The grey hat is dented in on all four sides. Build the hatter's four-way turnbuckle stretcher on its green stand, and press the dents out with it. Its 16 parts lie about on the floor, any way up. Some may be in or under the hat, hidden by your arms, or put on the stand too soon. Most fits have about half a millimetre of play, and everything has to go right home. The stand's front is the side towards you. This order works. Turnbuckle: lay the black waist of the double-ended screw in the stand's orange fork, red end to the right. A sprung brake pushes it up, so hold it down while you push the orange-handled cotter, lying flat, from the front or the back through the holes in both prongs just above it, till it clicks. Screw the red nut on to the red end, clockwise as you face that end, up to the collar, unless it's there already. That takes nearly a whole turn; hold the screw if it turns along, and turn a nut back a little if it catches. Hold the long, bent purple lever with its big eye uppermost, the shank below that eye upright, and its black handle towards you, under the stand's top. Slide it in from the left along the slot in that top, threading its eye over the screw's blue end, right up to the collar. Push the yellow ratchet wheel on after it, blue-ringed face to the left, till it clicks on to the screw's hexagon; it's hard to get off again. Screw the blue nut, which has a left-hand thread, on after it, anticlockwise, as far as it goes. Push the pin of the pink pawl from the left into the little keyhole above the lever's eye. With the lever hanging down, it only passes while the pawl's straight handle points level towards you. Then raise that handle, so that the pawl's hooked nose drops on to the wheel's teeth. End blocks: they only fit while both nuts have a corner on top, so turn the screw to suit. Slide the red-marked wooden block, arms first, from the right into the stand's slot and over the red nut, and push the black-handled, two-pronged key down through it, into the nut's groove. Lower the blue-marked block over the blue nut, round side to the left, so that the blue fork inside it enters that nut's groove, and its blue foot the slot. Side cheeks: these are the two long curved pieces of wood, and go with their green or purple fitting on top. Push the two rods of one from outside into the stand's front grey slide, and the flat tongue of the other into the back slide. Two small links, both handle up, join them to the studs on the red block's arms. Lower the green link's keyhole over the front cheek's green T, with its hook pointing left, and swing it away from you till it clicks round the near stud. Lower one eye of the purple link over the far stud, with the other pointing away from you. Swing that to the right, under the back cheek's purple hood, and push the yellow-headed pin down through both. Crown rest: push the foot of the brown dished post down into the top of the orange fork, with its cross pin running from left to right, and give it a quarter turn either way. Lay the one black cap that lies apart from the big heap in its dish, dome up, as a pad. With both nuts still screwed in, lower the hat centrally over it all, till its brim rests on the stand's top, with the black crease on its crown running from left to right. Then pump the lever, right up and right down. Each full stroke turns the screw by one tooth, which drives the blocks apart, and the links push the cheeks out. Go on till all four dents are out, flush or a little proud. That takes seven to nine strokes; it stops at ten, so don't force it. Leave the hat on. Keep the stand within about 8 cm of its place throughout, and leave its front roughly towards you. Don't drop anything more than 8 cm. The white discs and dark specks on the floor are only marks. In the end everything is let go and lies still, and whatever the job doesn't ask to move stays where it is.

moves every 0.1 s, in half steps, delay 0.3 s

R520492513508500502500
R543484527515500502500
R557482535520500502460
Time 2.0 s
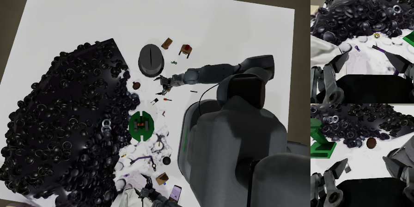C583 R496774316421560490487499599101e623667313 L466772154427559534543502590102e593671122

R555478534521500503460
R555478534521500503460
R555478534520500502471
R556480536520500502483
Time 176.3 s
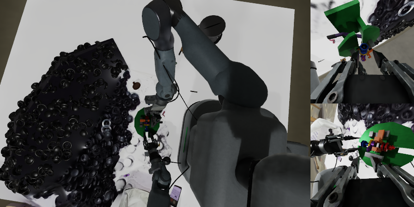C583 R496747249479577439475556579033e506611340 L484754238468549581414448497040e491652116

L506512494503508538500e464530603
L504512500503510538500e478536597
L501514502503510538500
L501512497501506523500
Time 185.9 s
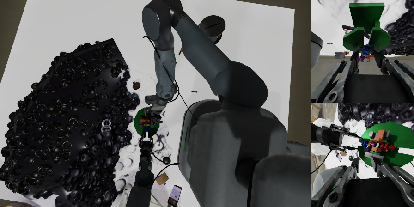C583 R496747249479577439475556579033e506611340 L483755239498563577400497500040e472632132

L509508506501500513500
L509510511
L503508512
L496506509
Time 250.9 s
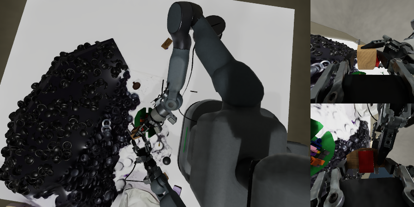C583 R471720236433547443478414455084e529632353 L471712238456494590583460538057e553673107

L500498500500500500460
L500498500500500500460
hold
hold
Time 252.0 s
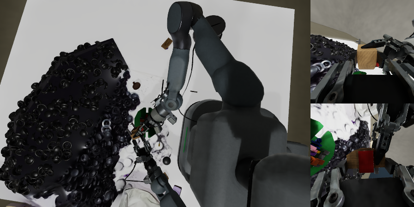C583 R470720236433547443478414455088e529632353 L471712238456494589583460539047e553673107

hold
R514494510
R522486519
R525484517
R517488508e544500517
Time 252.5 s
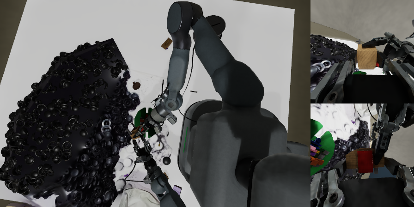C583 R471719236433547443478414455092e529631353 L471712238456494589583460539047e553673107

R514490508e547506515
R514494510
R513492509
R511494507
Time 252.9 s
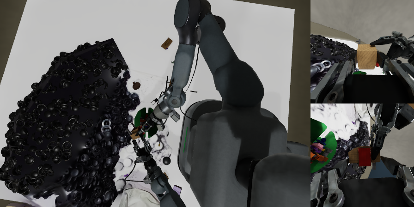C583 R474717239433547443478414454092e536630356 L471712238456494589583460539047e553673107

R511494507
R510494505e534502509
R511494507e539504509
R508498505
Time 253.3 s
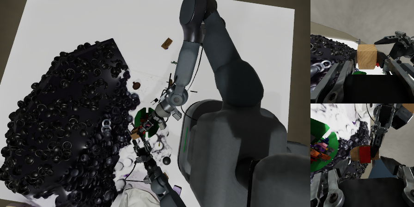C583 R476716241433547443478414455092e541629358 L471712238456494589583460539047e553673107

hold
hold
hold
hold
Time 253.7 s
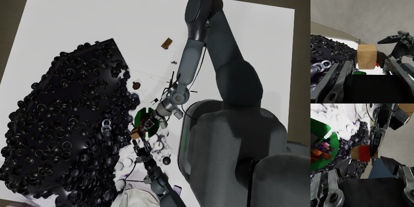C583 R478714242433547443478414455092e546629359 L471712238456494589583460539047e553673107

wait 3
R496498498506504487500 L501502502491500513490
R491496496511508472500 L501502502481502526490
R483478487511508472500 L501500502479502530490
R483478487511510472500 L500498500480502532490
R483480487509510473507e461508487 L500498500480502532490
R481480488510508475507e458512482 L499500498479500530490
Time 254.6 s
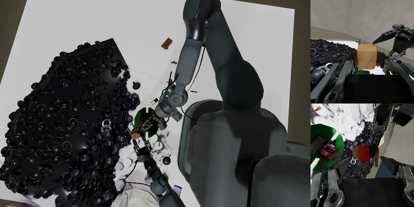C583 R477716242439560449463421451092e543628358 L471713238457497590588475541047e552672106

R482484490511510472505 L500498500480500529490e512498500
R479484490511510472500 L501500502480500529490e514500500
R474484493512512474500 L498500501479500530490
R473486495513512473500 L500500500479502530490
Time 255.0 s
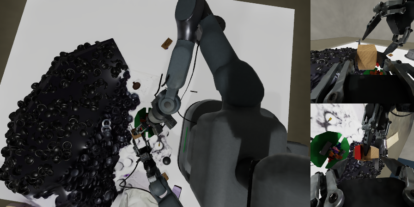C583 R476714241451577459443436449098e533628355 L472713238459501591591502541047e552671105

R473486495513510473500e438502461 L500498500479502530490
R470486498512512474500e442502461 L499500498479500530490
R475490494511514472500 L502498499480500532490
R475490497512512471500 L502500499480500532490
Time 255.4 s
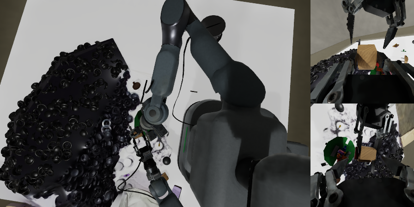C583 R474712239468590470426456448099e518627348 L472714239459507591588529537047e553670104

R473488498512512471500 L500500500480500529490
R471488499512514471500 L500500500480500529490
R473490498512514471500 L500500500479502530490
R473490498512514471500 L500500500479502530490
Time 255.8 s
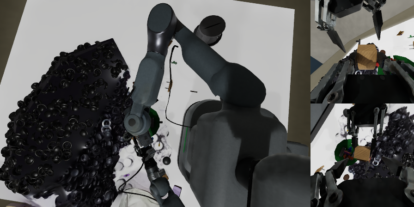C583 R472711237488597480415479451099e506626339 L473714239458511590578555530047e554669104

R473492498512514471500e448446441 L500498500480500532490
R475492497514514470500e449438435 L504500502480500532490
R467492504516514473500 L506500501480502529490
R473494503513514473500 L503500501480502529490
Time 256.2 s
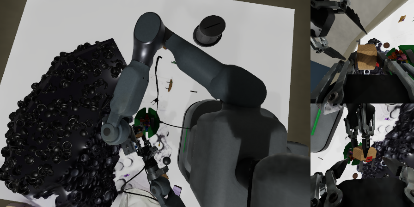C583 R471709236510599488409504458099e495622328 L472714239456516588563575518047e554668103

R481498503508510483500e478466457 L503500501489500516490e511502502
R485506502505506492500e486462471 L504498502494500509490e511502502
R488510507505504497500 L500498500491500513490
R496514505505504492500 L497498499491500515490
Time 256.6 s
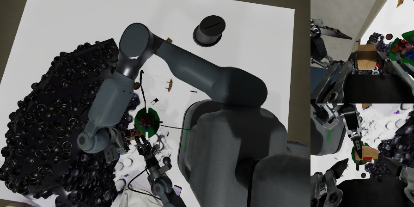C583 R468707235530595495410527466099e487614315 L473715239454519587546589506047e555668103

R500512500504504491500e490480473 L500500500492500514490
R500512500503502493500e490470473 L502500499494500509490
R488506507
R490502506
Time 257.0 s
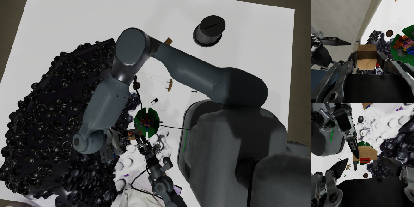C583 R468709235536593497411533469099e485610311 L473715239452520586538593500047e556668103

R494500502
R496498500
R494498502
R496500500
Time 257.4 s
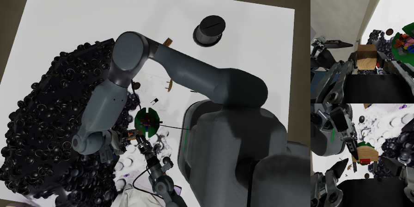C583 R467710235537593498411535470099e484607308 L473714239452520585535593498047e556668103

R496500500
R496500500
R496500500
R496500500
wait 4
R506514501
R511526502500502500500
R514522503
R513520501e498476489
R509518499e497468483
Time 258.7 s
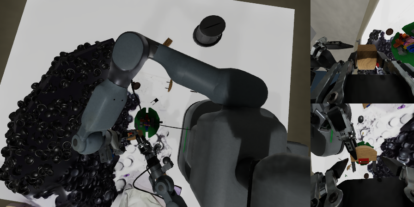C583 R467711235536593498411534470099e484607307 L473714239452520585535594498047e556668103

R507518507
R508514505
R507508500
R509510499e497480488
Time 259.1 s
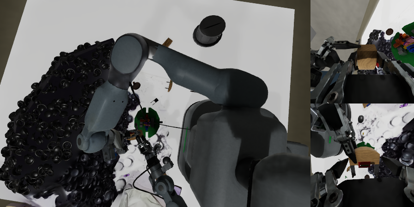C583 R469715235536593498411534471099e483605306 L473714239452520585535594498047e556668103

R509512499e498476485
R506512506
R507512503
R507508500500500500460
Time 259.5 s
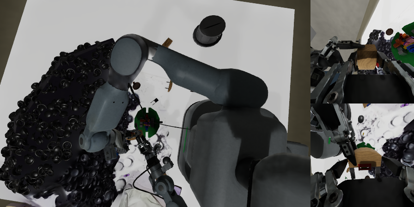C583 R470717235537593497411534471099e483604304 L473714239452520585535594498047e556668103

R507504500500500500460
R506502501500500500460
R501502502500500500460 L501496502
R500502500500500500460e500494496 L499496503
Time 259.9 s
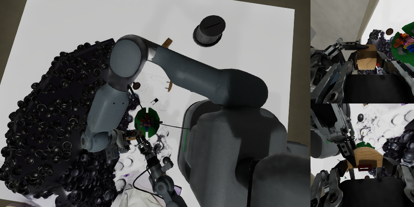C583 R470719235536593498411534471086e483603304 L473715239452521585535593498047e556668103

R500502500500500500460
hold
hold
hold
